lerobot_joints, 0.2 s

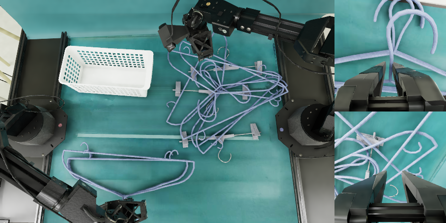R joints -33 24 -8 -3 73 -52, 263 -85 114, 4 -3 -100, 94 34 3, 16. L joints -38 17 8 0 66 43, -253 141 101, 1 0 -100, -15 99 0, 4. Camera -144 5 799, 26 1 -97, 0 -100 -1
{"right_j1.pos": -32.6, "right_j2.pos": 24.3, "right_j3.pos": -7.6, "right_j4.pos": -3.1, "right_j5.pos": 72.9, "right_j6.pos": -52.2, "right_grip.pos": 29, "left_j1.pos": -37.6, "left_j2.pos": 16.5, "left_j3.pos": 8.1, "left_j4.pos": 0.3, "left_j5.pos": 65.8, "left_j6.pos": 43.4, "left_grip.pos": 7}

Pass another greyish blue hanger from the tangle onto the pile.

{"right_j1.pos": -33.1, "right_j2.pos": 24.6, "right_j3.pos": -8.2, "right_j4.pos": -3.1, "right_j5.pos": 72.9, "right_j6.pos": -38.0, "right_grip.pos": 31, "left_j1.pos": -38.3, "left_j2.pos": 18.2, "left_j3.pos": 9.3, "left_j4.pos": 0.1, "left_j5.pos": 63.2, "left_j6.pos": 39.8, "left_grip.pos": 0}
